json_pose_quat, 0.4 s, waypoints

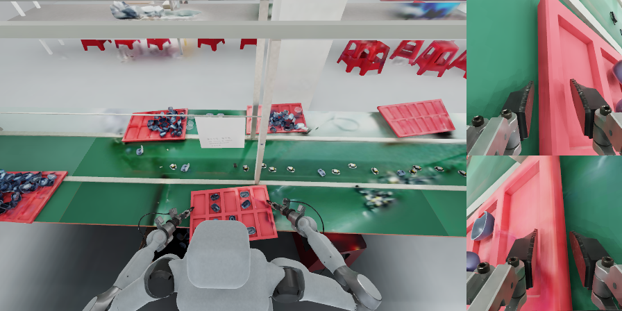R 478 -244 20, 64 58 -50, 8 -70 -71, 32. L 411 262 20, 76 -41 -50, 9 -70 71, 33. Camera -88 -46 1231, 62 3 -79, 4 -100 -1
{"right": {"position": [0.478, -0.244, 0.020], "rotation": [0.373, -0.861, 0.095, -0.332], "gripper": 0.032}, "left": {"position": [0.411, 0.262, 0.020], "rotation": [0.331, 0.844, 0.202, 0.372], "gripper": 0.033}}

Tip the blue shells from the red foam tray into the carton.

{"right": {"position": [0.477, -0.246, 0.023], "rotation": [0.375, -0.861, 0.092, -0.331], "gripper": 0.000}, "left": {"position": [0.411, 0.266, 0.023], "rotation": [0.332, 0.842, 0.199, 0.375], "gripper": 0.000}}
